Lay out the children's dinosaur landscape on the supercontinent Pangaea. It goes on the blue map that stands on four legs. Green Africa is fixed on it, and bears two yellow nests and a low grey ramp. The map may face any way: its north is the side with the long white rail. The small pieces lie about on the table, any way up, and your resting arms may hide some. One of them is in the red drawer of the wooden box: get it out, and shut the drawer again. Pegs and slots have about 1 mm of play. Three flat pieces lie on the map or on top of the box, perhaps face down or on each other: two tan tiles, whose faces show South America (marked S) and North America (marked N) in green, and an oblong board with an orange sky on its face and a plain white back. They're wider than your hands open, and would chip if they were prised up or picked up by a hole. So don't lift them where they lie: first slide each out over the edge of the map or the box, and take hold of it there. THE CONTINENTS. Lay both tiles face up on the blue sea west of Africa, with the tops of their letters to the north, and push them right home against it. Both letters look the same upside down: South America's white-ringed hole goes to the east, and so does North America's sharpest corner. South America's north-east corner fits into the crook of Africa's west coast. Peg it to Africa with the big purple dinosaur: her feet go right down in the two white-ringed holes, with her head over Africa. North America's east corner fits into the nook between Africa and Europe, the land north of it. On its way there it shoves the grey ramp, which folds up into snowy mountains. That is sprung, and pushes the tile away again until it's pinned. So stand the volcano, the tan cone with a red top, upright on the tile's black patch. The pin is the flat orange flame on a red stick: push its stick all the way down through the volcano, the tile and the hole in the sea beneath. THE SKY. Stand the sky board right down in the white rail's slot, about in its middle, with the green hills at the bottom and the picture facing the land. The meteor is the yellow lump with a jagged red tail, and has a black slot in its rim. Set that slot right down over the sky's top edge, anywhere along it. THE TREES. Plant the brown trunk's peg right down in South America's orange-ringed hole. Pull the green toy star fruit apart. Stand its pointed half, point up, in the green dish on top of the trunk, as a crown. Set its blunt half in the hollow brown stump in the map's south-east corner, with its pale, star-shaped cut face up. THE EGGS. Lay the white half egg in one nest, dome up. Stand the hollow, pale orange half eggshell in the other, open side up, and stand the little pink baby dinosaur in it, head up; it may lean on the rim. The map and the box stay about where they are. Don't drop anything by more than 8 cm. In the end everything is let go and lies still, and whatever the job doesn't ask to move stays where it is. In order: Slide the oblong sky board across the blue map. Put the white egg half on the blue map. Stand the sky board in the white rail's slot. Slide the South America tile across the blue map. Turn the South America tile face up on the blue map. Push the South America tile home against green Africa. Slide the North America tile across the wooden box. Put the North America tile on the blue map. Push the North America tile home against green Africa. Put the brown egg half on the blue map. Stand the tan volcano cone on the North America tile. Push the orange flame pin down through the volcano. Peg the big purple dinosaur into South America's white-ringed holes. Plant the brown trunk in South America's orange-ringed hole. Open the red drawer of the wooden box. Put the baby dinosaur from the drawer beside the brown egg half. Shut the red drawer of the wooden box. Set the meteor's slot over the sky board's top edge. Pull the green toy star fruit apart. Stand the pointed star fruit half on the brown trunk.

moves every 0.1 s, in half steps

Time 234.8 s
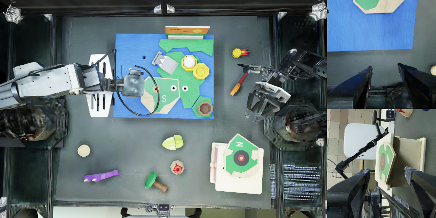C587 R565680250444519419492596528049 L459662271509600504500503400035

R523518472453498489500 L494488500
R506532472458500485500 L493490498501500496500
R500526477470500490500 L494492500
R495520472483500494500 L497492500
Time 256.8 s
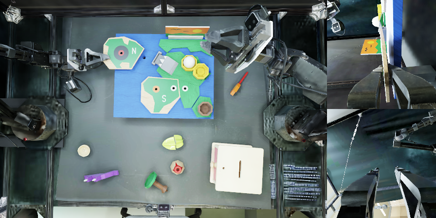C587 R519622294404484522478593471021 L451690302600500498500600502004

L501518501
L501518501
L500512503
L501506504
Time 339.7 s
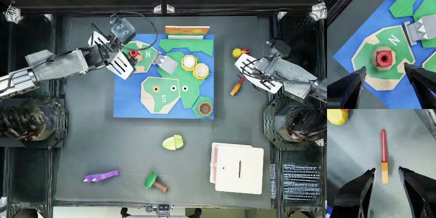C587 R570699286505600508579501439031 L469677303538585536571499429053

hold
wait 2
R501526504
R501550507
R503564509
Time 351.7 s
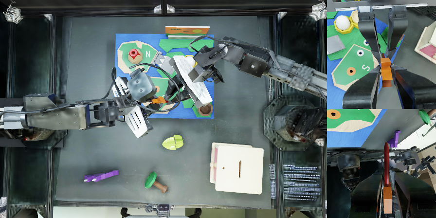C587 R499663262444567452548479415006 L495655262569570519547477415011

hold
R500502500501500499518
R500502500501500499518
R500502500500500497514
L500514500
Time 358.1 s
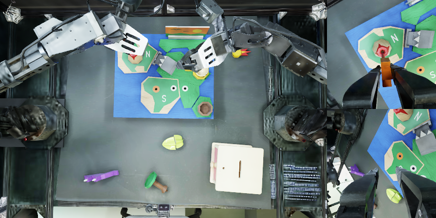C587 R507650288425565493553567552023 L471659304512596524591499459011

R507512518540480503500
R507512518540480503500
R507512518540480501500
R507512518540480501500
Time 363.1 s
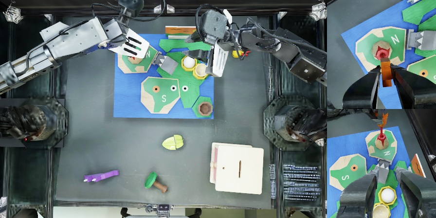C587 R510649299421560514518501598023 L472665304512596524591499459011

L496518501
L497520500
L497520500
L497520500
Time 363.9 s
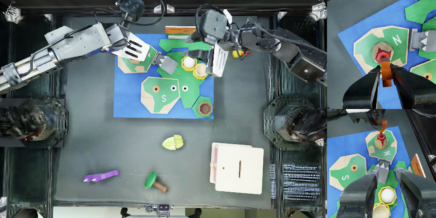C587 R510649299421560514518501598023 L471671304513596524591498459011

L499508501
L497506500
L499506501
L499506501
L499504501
L497504500
L497504500
hold
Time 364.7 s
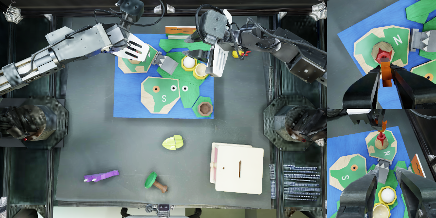C587 R510649299421560514518501598023 L471671304512596524591499459011

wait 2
L503502503
L504502504
L504502504
L503502503
L503500503
L503500503
L503498503
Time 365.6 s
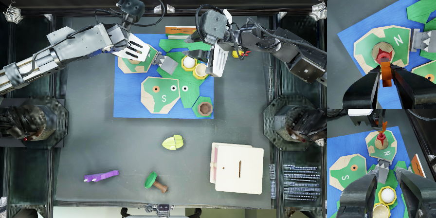C587 R510649299421560514518501598023 L471672304512596524591499459011

L503498503
L501496501
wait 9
L501502501
L500504500
L501506499
L500510500
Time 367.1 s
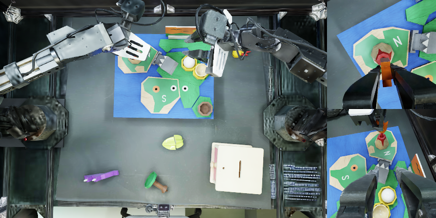C587 R510649299421560514518501598023 L472672305512596524591499459011

L497512500
L497514500
L494518497
L494520497
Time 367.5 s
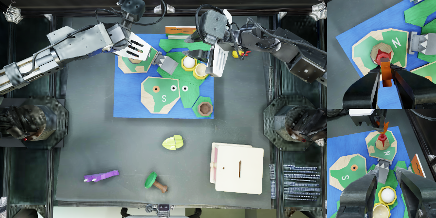C587 R510649299421560514518501598023 L472672305514596525591498459011

L494522497
L493522496
L494520497
L494520497
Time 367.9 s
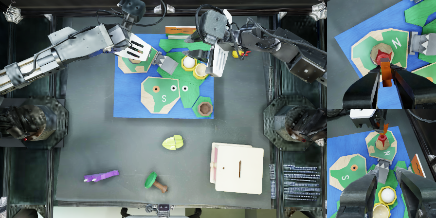C587 R510649299421560514518501598023 L472673305514596525591498459011

L494518497
L493518496
L500500500500500500490
L500500500
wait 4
L500498500
L500492500
L500492500
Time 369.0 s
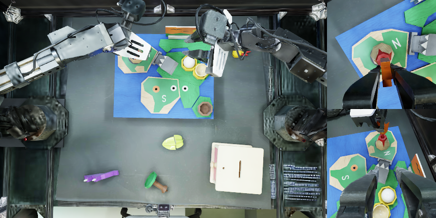C587 R510649299421560514518501598023 L472672305513596525591498459011

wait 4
L497498497
L494498494
L490498493
L487500490
L489500491
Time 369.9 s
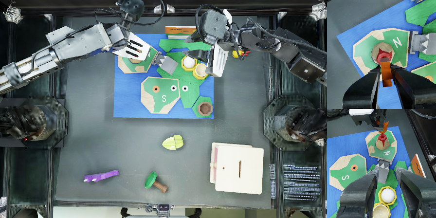C587 R510649299421560514518501598023 L472672305513596525591498459011

L493500493
L494500494
L494500494
L494500494
L494500494
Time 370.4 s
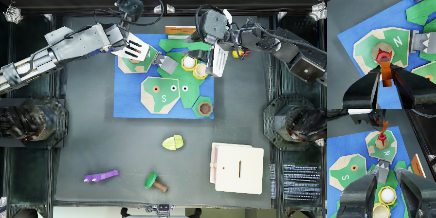C587 R510649299421560514518501598023 L471672304514596525591498459011

L496500496
hold
hold
hold
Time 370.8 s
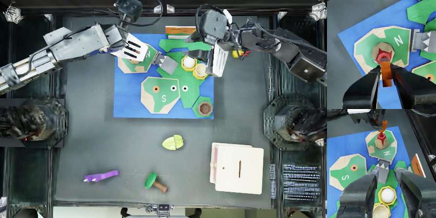C587 R510649299421560514518501598023 L471672304514596525591498459011

hold
L501502499
L500504500
L500506500
L500508500
L500508500
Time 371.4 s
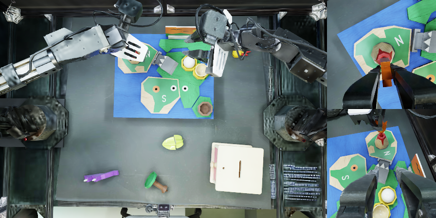C587 R510649299421560514518501598023 L470673304514596525591498459011

L500508500
L500508500
L501508501
L500508500
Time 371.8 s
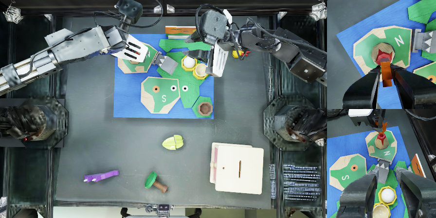C587 R510649299421560514518501598023 L471674304514596525591497459011

L501510499
L500512500
L500512500
L500510500
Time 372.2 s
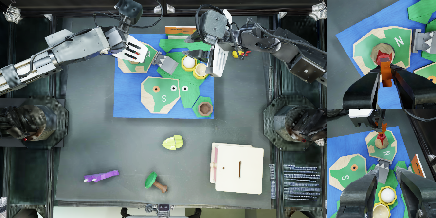C587 R510649299421560514518501598023 L471674304514596525591497459011

L500500500
L500500500500500500490
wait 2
L507502499499500496490
L513502499496500493490
L516504496494500491490
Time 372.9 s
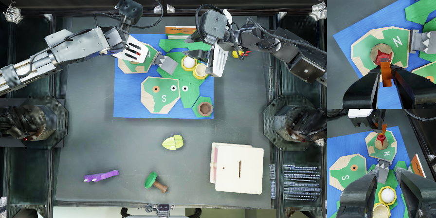C587 R510649299421560514518501598023 L471674304516596525591495459011

L516504499496500493490
L520504497496500493490
L523506495497502494490
L524506496497502494490
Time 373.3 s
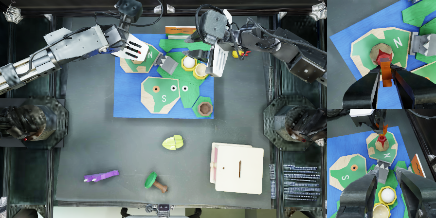C587 R510649299421560514518501598023 L473674304519595524591492460011

L527506496497502494490
L528504495496502496490
L531504495496502496490
L531504495497502494490
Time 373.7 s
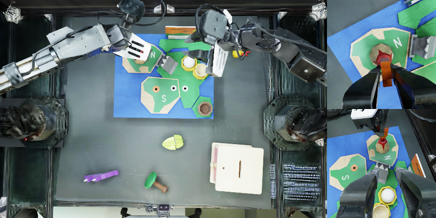C587 R510649299421560514518501598023 L475674304521595523591490460011

L531504492496502493490
L534504492496502493490
L534504492497502494490
L528504492
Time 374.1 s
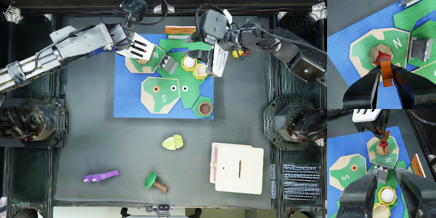C587 R510649299421560514518501598023 L477675305522595522591488460011

L523500492
L520504492
L520506492
L519508490
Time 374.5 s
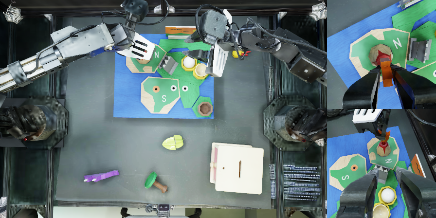C587 R510649299421560514518501598023 L478675305523595522591487460011

L517510492
L516514490
L516516490
L514516489
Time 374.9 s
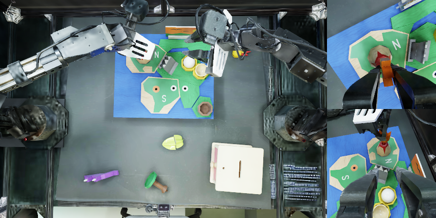C587 R510649299421560514518501598023 L478675305524594522591487460011

L513516487
L513514487
L513514487
L513514487
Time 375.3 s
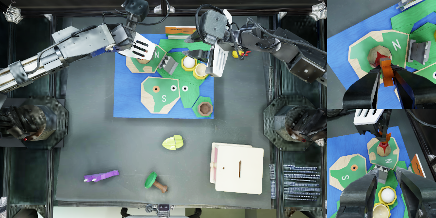C587 R510649299421560514518501598023 L479676305524594522591486460011

L511510489
L509504489
L507502490
L506500492
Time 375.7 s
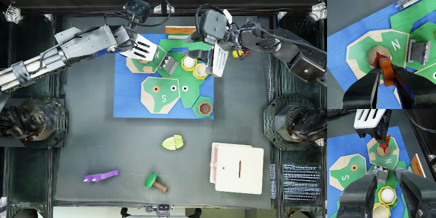C587 R510649299421560514518501598023 L479677305524595522590487460011

L504500493
L503500494
L503500494
L503498497
L500502497500500503490
L496506499503500509490
L493506498503500511490
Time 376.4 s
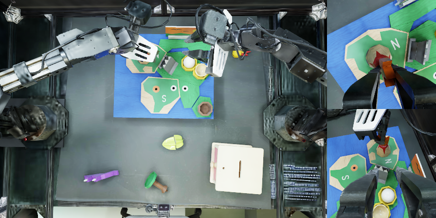C587 R510649299421560514518501598023 L480678304523595522591488460011

L490506501505502514490
L490508504504500513490
L486512505503500511490
L484516507503500511490
